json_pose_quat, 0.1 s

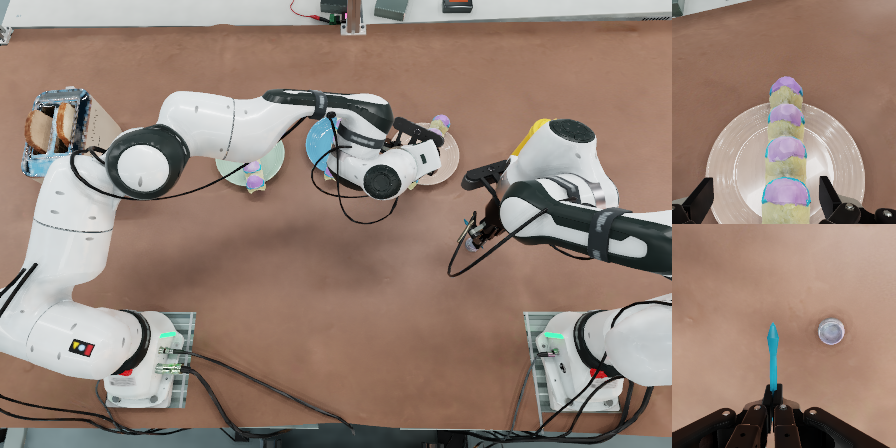R 211 -276 151, -24 14 -96, 37 -90 -23, 4. L 476 -155 97, 59 -33 -73, -49 -87 0, 87. Camera -42 33 1046, 32 2 -95, 0 -100 -2
{"right": {"position": [0.211, -0.276, 0.151], "rotation": [0.096, -0.970, -0.199, 0.105], "gripper": 0.004}, "left": {"position": [0.476, -0.155, 0.097], "rotation": [0.092, 0.900, -0.238, 0.354], "gripper": 0.087}}

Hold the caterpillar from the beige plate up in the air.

{"right": {"position": [0.210, -0.277, 0.152], "rotation": [0.093, -0.972, -0.190, 0.106], "gripper": 0.000}, "left": {"position": [0.470, -0.172, 0.094], "rotation": [0.094, 0.900, -0.250, 0.344], "gripper": 0.088}}
